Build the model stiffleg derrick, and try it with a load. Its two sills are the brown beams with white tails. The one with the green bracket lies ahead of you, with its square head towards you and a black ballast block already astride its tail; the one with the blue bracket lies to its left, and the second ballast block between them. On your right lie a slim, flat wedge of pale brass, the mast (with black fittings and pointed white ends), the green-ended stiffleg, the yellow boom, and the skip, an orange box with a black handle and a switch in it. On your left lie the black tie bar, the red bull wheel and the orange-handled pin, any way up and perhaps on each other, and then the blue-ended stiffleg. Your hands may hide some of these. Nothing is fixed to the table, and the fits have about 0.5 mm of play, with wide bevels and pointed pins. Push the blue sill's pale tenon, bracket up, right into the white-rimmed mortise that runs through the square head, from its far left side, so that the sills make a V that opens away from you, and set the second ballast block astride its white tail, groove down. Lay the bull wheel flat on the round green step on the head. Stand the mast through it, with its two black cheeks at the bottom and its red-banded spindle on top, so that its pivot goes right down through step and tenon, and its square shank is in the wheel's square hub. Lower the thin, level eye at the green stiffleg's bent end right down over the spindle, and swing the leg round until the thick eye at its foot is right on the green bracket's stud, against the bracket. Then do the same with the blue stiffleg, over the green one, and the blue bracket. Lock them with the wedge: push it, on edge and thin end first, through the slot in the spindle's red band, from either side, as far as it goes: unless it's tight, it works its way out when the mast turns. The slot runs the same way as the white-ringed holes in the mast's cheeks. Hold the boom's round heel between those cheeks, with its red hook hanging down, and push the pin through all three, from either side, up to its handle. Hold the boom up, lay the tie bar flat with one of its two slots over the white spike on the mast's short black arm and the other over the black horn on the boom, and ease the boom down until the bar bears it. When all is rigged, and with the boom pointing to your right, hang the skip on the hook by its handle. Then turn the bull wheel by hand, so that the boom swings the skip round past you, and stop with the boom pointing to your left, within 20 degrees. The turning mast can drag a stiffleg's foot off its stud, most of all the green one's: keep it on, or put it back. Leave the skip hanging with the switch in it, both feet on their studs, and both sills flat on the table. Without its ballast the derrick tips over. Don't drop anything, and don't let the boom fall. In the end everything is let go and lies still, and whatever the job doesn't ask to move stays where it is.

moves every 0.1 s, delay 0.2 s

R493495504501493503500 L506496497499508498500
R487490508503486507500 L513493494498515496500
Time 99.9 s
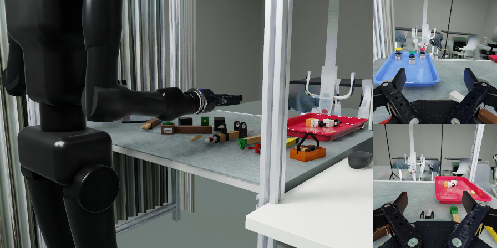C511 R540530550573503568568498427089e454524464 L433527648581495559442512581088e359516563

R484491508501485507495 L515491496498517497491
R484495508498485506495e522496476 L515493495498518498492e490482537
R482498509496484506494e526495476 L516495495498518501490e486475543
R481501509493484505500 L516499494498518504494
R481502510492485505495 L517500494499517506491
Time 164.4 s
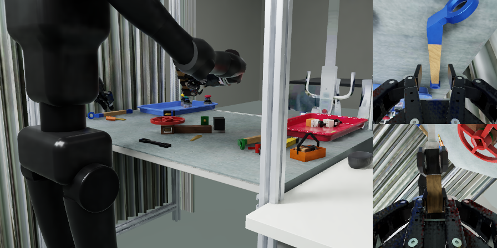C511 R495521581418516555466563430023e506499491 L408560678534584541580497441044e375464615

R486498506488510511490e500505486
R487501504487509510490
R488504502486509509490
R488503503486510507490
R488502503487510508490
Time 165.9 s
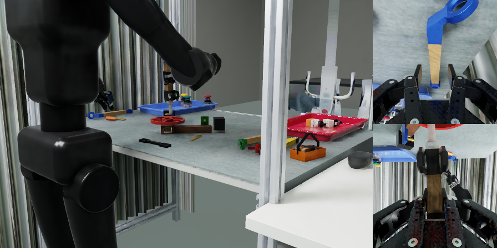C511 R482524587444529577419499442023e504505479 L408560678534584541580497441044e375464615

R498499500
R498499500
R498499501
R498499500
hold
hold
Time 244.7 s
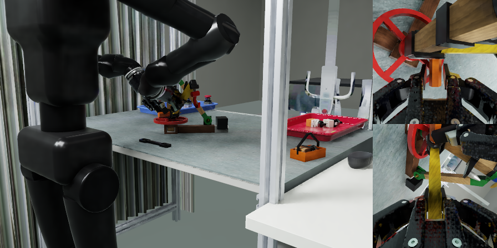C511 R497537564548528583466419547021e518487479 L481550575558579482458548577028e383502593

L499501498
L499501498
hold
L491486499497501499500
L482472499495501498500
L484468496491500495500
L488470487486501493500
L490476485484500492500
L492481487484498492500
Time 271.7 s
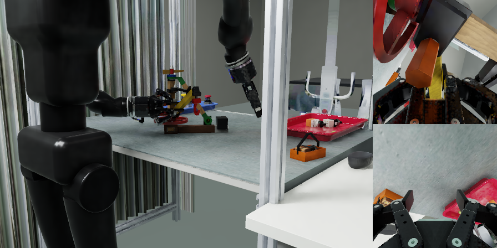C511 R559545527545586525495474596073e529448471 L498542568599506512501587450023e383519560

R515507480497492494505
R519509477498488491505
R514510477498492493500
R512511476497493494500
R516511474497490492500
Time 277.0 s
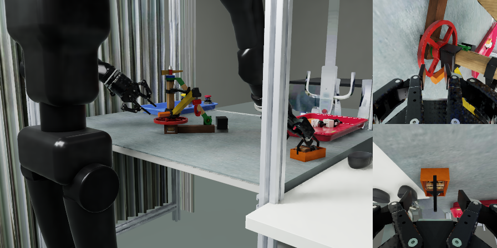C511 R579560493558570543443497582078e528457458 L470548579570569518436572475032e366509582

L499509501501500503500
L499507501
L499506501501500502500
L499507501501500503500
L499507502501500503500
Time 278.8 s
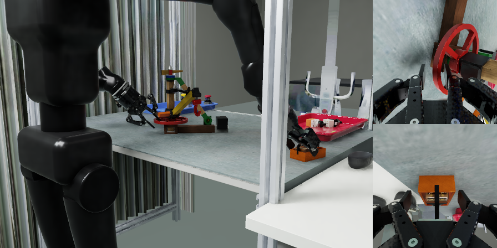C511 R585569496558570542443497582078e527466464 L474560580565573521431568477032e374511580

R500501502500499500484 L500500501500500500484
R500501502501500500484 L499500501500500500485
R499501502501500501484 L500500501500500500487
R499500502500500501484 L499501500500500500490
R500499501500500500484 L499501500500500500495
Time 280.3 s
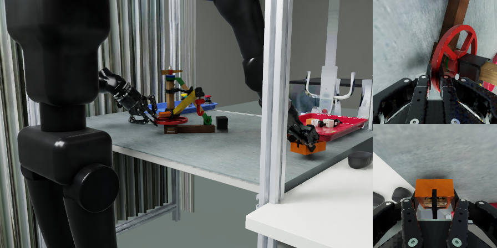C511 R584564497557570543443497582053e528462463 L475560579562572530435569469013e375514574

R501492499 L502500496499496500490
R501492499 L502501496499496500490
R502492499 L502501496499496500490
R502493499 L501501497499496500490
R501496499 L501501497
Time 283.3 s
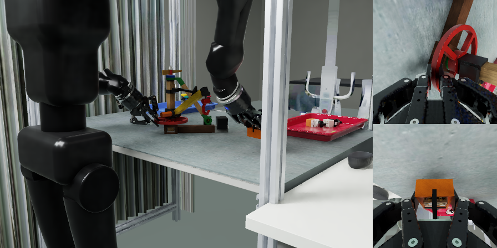C511 R553557515557569544441497581053e529456467 L475560578559573535438569463013e377516569

R467499520
R469499519e499502526
R468500519e498502530
R470498520
R472498519501498500490
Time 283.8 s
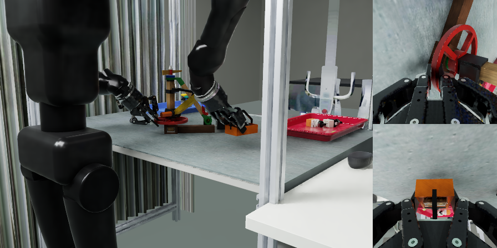C511 R538557523556570544441497581053e529458476 L475560578559573535438569462013e377516569

R481500511
R483501508e496497524
R484501509e495494529
R485498512
R488499508500498501490
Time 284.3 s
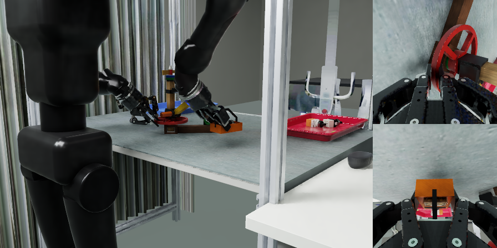C511 R528556529556570545440496580053e527459486 L475560578559573535438569462013e377516569

R489500507e495495519
R492500506e494494523
R493498507
R493499505
R493500505
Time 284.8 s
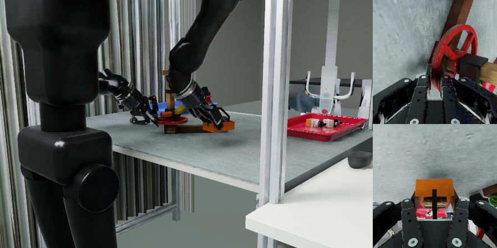C511 R524556532554570545439496579053e525457495 L475560578559573535438569462013e377516569

R492500504e493495520
R494500502e493495518
R498499503
hold
hold
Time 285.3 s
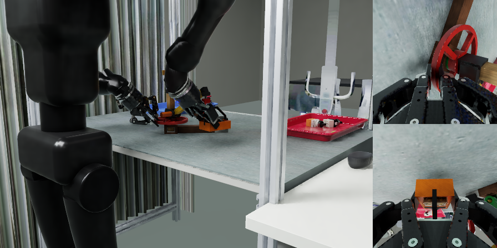C511 R522556533554571546439496579053e522457500 L475560578559573535438569462013e377516569

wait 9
R494500506500501499490
R488500512501501498490
R485500517
R488501514e488498523
R492500511e488495522
R496501509
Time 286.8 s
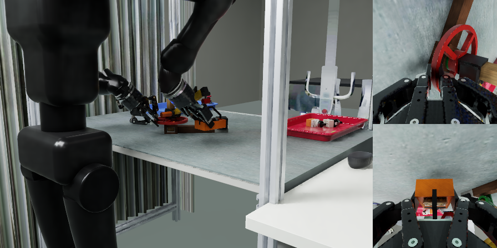C511 R516556538556570545440496580053e520458505 L475560578559573535438569462013e377516569

R498504507
R497506505
R497503503
R498504501
R499506500e496502506
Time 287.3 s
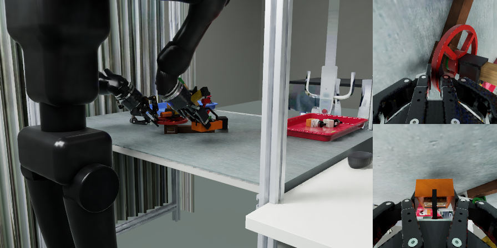C511 R515558542556569546439496580053e517459511 L475560578559573535438569462013e377516569

R499507500e495503506
R500506500
R500504500
hold
hold
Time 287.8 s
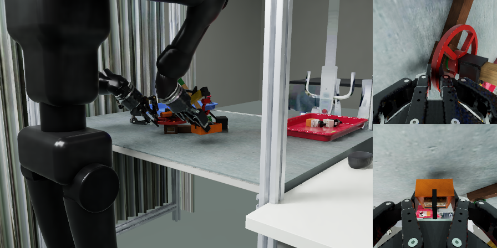C511 R515560542556569546440496580053e515460512 L475560578559573535438569462013e377516569

hold
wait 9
R500500500500500500522
R500500500500500500522
R500500500500501500516
hold
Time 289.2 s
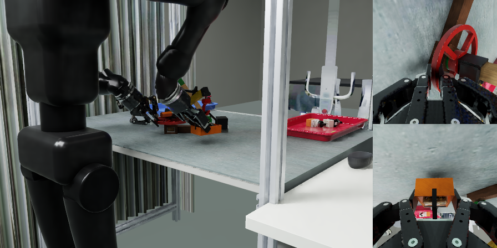C511 R515560542556569546439496579071e515461512 L475560578559573535438569462013e377516569

hold
hold
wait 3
R492489493
R483479487
R488484491
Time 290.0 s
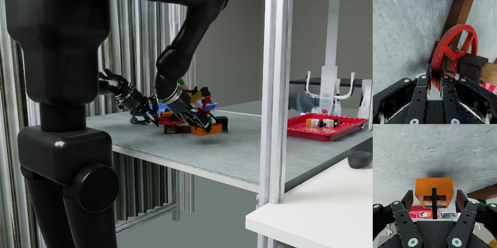C511 R514559540557569545440496580074e516460512 L475560578559573535438569462013e377516569

R496488485
R500485474
R505488467
R510493466
R509497478
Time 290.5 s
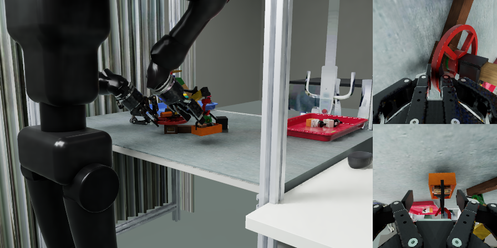C511 R510551530556569546440496580074e519457507 L475560578559573535438569462013e377516569

R509496478e512499475
R510494471e516499464
R507498476
R508498476499502502500
R511495471501501503500
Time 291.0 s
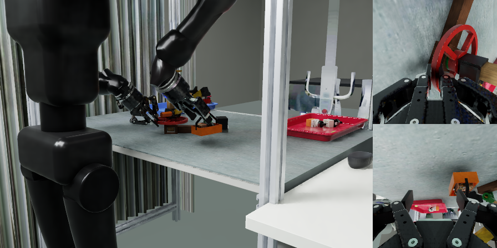C511 R515549518556569546440496580074e525455494 L475560578559573535438569462013e377516569

R510495477e510496462
R509497495502506506496e508493464 L499500499499503500490
R508499506506510513500 L499500500499505500490
R512496512508511513492 L498500502500508500490
R512495513508511513494 L497500503500511500490
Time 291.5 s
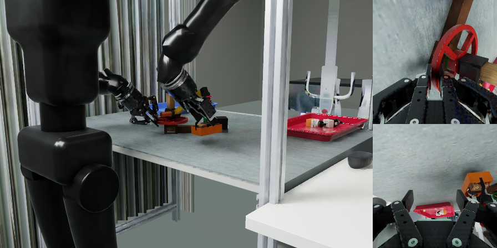C511 R518549512550574545447485583071e529452479 L475560578560573533437569464013e376515572

R512495514508510513493e502492469 L497500506501514501490
R512496514508510513495e501496469 L496500507501517501490
R512497512508511513493 L496500508501517500490
R511497512507511513495 L496500509501517500490
R511496513507510513493 L497500509501517501490
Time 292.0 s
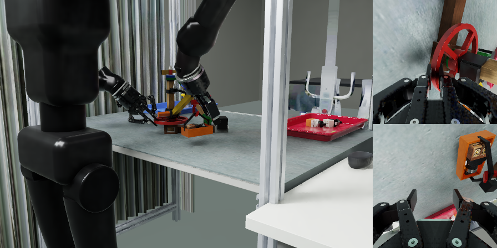C511 R521548519538580547470463588061e529447467 L474560581567572516430569481013e373509583

R511496514508510513495 L498500510501517501490
R512496513508510513493 L498500510501517501490
R511496513507510513495 L498500510501516501490
R511497512507511514493 L499500510501516500490
R510498512507510514495 L500500510501517500490
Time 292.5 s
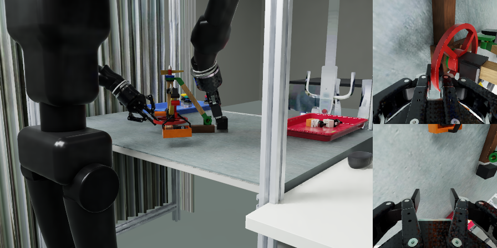C511 R525546526526582551499447585051e529446462 L473560585569573495427569504013e374500594

R510498511507510513493 L500500511501517501490
R510498512507510513495 L501500511501517501490
R510498512507510514495 L501500510501516500490e513492507
R510498512507510514500e499510494 L502501510502516500490e515494505
R510498511507510514500e499511495 L503501509501514500490
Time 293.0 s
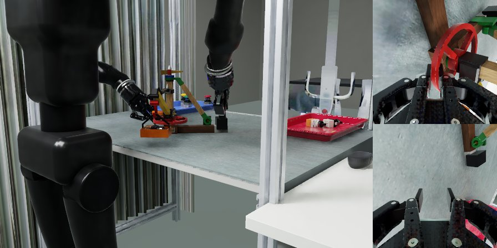C511 R529544534514580558529440575042e529448460 L473560589564572473433569526013e379493601

R510499510507510514500 L503500508501511501490
R510499511507510513500 L503500507502508501490
R509499512507510513500 L502501506502506500490
R508499513507510514500 L501501505501503500490
R508499512507509514500 L501501503
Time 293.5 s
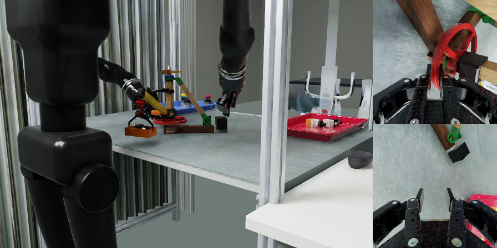C511 R534542541506574567557443558041e529452460 L474560591557572461439569539013e385491602

R499502511501512510500 L500501503
R492506511496516506500 L500501503
R484504513496515506500 L500501503
R484505512495515506500 L500501503
R484505512495515507500 L500501503
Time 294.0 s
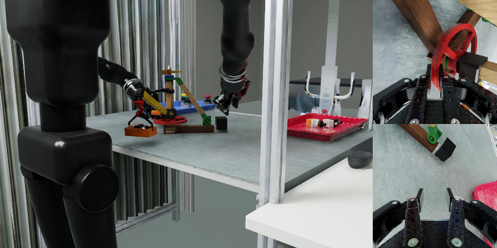C511 R534543547511574566579453539041e529456463 L474560591557572461439569539013e386491602

R483504513496514508500e499511510 L500501502
R485505512495514508494e499512511 L500501502
R485505512495514509494 L500501502
R484505513496513510495 L500501502
R484505513496513510500 L500501502
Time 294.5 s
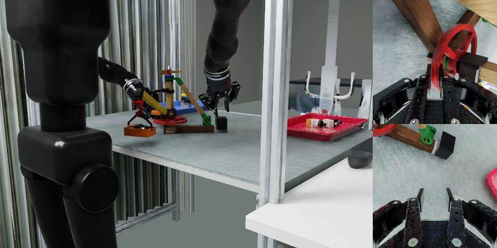C511 R528546553517583553593469518036e529460469 L474560591557572461439569539013e386491602

R486505512495513511500 L500501502
R486504513495512512500 L500500502
R487504513496512512500 L500500502
R487504513496511513500 L500501502
R487505512496510513495 L500501502
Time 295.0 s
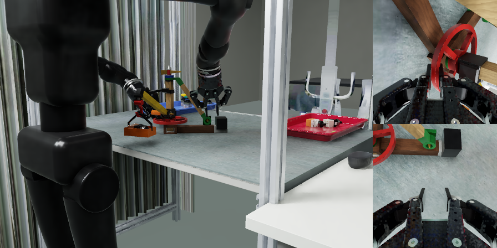C511 R521549560510590542599491495035e527464477 L474560591557572461439569539013e386491602

R487504512496510513495 L500501502
R487505511496510515500 L500501502
R488504512497509515500 L500501502
R488505512498509515500 L500501502
R487505512498508516500e493516507 L499501502
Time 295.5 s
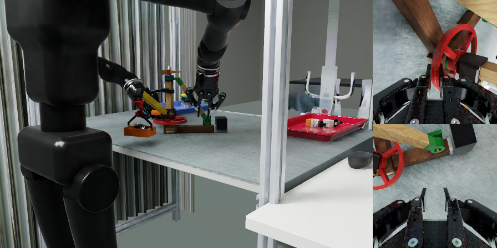C511 R514551565492594534596517476030e525469484 L474560591557572461439569540013e386491602

R487505511497507516500 L499500502
R487505511498507516500 L500500502
R488504511499507516500 L500501502
R488505510499507517500 L499501502
R493503506499503510500
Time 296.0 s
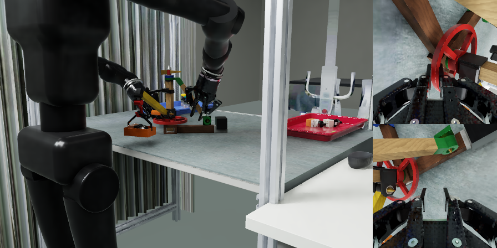C511 R507553571469589534582543463030e522476488 L474560591557573461439569540013e386491602

R494503505500502508500
R493502507500504511500
R493504506500504510500
R496502504500502505500
R496502503500501505500
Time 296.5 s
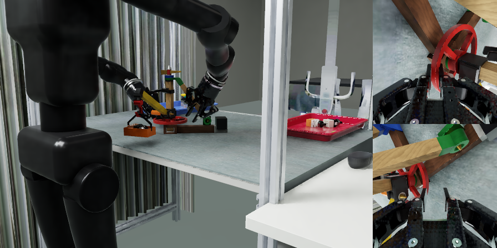C511 R503555575454581536569558457030e519481492 L474560591557573461439569540013e386491602

R496501504500502507500
R495502504500502507500
R495502505501502507500
R495502504501502507500
R498501502500501504500
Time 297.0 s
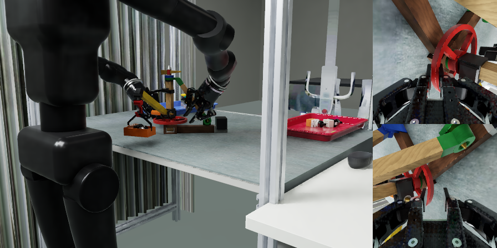C511 R501555577446575538561566456030e517484494 L474560591557573461439569540013e386491602

hold
hold
hold
hold
hold
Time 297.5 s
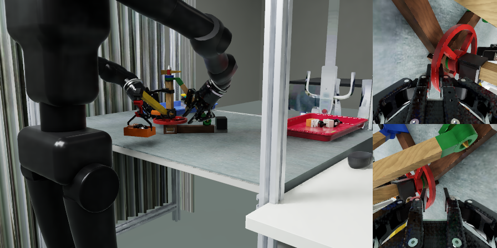C511 R500556577444573538558568455030e515486496 L474560591557573461439569540013e386491602

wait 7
R494506504500498500500 L499500501501500500516
R488512508500496500500 L499500502501500500516
R486515507 L499500501500500500512
R488514505 L502498497
R494509501499500500495 L493488503
R497504499499500500495 L484477509499500499500
R500502498500500499490 L486482512
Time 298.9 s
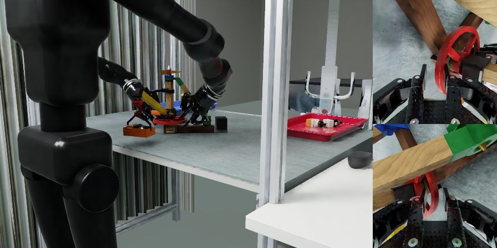C511 R495560581442573536559568457029e511488500 L473559592556573461439568540028e384489603

R500502498500500499490 L485485515498495499500
R501502498499500500490 L480484518496492498500
R501502498499500500491 L475483524496490498500
R499501499500500500492 L485490514497494499500
R500501499500500500493 L485490515498494499500
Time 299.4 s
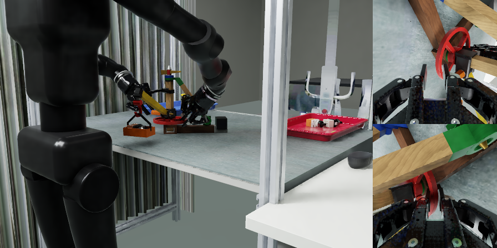C511 R495560581442573536559568457014e511488500 L463550601562570464437572531028e372485606

R500501499500500500495 L480486518497491498500
R500501499500500500495 L475484524497489499500
R500501499500500500505 L483490515498493499500
L484490516499493499500e480496497
L480486518498491499500
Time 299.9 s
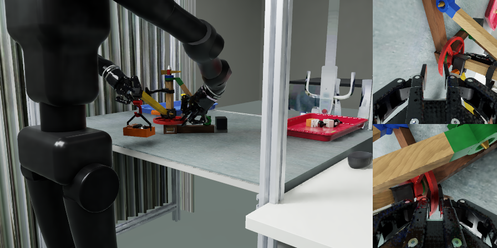C511 R495560581442573536560568457014e511488500 L454544609568567470435574519028e360480607

L475484522498490499500
L482490515499493500500
L483490516500493500500
L480486519500491500500
L475484523501490500500
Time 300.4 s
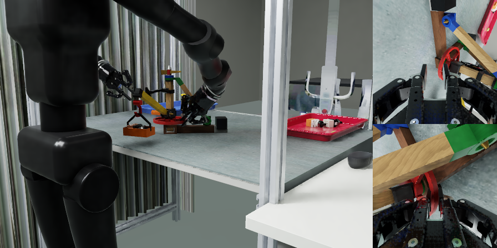C511 R495560581442573537560568457014e511488500 L445538618572566478434575507028e351475605

L483489515500494500500
R500501499499502500500 L483489515500494500500
R499501499499503500500 L480486519501491500500
R499501498500504500500 L475484523502490501500
R499501498 L483489514501494501500
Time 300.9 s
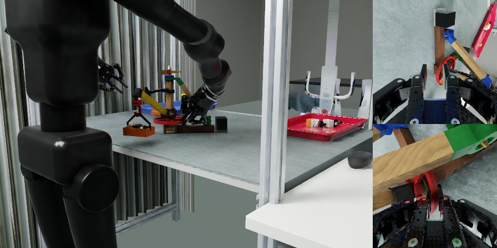C511 R495561580443573537559568456014e511488499 L435531628575566490434575497028e343468604

R499501498500504500500 L483489516502494501500
R498501497499506500500 L480486519502492501500
R498501496500507500500 L475483523503491501500
R498500497500504500500 L484489515502494501500
R498500497499506501500 L483489515502494501500
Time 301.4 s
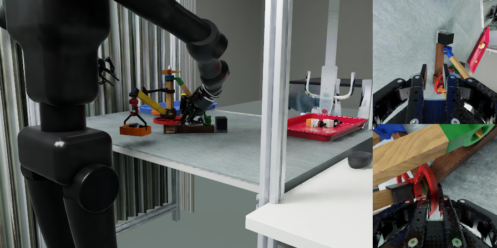C511 R495561580447573543555568451014e513489494 L424524637574567502433574490028e336460602

R497501497500509501500 L480486518503493501500
R496501496500510500500 L475483523504492502500
R497500497500507500500 L484488515503495501500
R496500496500509501500 L494495506
R494500495500515501500
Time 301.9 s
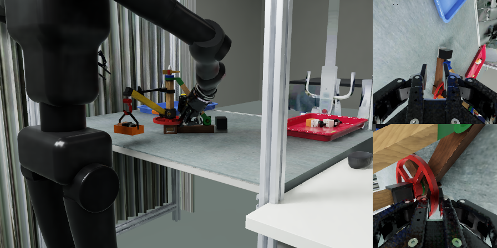C511 R494561578453573549548568444014e515490488 L415518646571569514433573486028e331453600

R493500495500517500500
R493500495500516501500
R492500496500516501500e490518482
R492500496500516501500e487520483
R491500497500516501500
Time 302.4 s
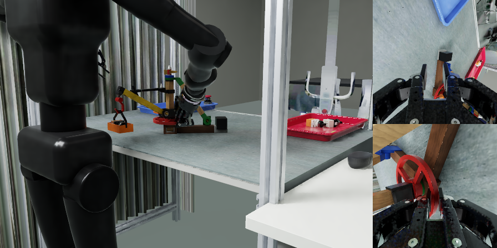C511 R492561576470574561530568433014e513495479 L414518646571569514433573486028e331452600

R491500498500517501500
R491500498500517501500
R491501499500516501500
R491501500500516501500
R491500500500516501500
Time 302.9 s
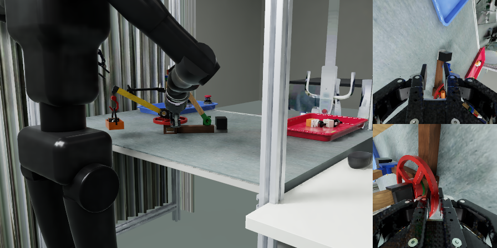C511 R489561575490573567507568427014e504505474 L414518646571569514433573486028e331452600

R490500500500516501500
R490500501500517501500e469521500
R490500502500517501500e467520502
R490500503501517502500
R490500503501516502500
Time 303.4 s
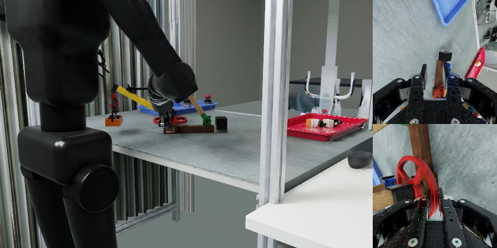C511 R486561574512573567485568428014e491514474 L414518646571569514433573486028e331452600

R491500504500516501500
R491501505500517501500
R491501505501517501500
R494501503501509502500
R495501503500508502500
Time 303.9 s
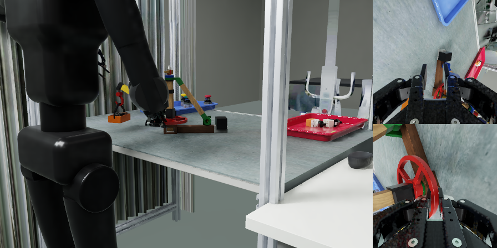C511 R482561575532573561464569437014e476521478 L414518646571569514433573486028e331452600

R497501503500512501500
R496501504500511501500
R497501504500510500500e475502510
R497501504500511500500e473502511
R497501503500510502500
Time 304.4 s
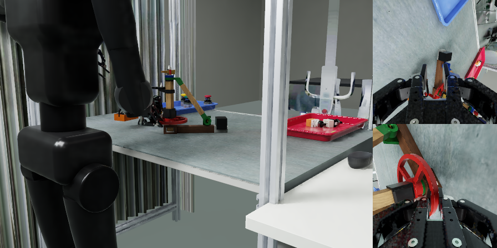C511 R480561576541573555454569444014e466522482 L414518646571569514433573486028e331452600

R498501502500507501500
R500501501500503501500
hold
hold
hold
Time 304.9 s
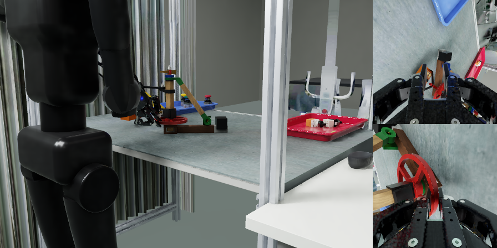C511 R479561576545573551448568449014e459523485 L414518646571569514433573486028e331452600

hold
hold
hold
hold
hold
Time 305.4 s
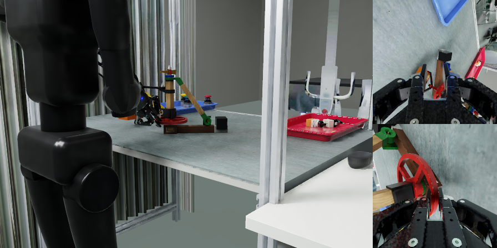C511 R479561576545573551448568449014e459523485 L414518646571569514433573486028e331452600

hold
hold
hold
hold
hold
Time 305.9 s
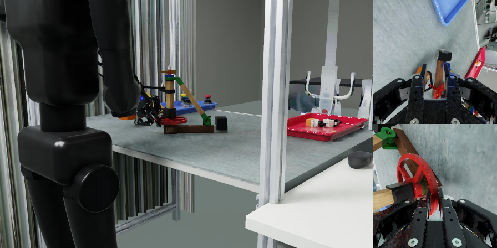C511 R479561576545573551448568449014e459523485 L414518646571569514433573486028e331452600

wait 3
R501500500500501500515
R501501500500501500515
R500500501500500500510
R500498502
R500498502
R500498501
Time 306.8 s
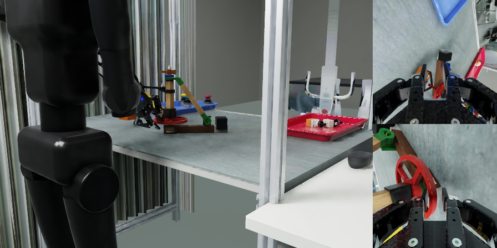C511 R479561576545573550448568448027e459523485 L414518646571569514433573486028e331452600

hold
hold
hold
R495488493500499500500
R489476486500498500500
R497476490501490500495
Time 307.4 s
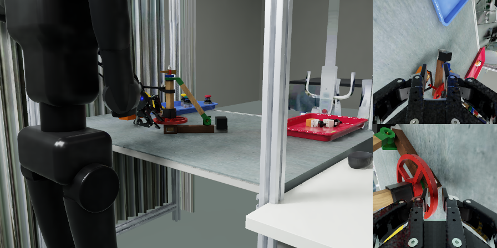C511 R478558575546573551448568449027e460523484 L414518646571569514433573486028e331452600

R510480497502484500495e520501484
R523484500502484498492e532498486
R524489501502484499494
R527494501502483498491
R530497501502483498494
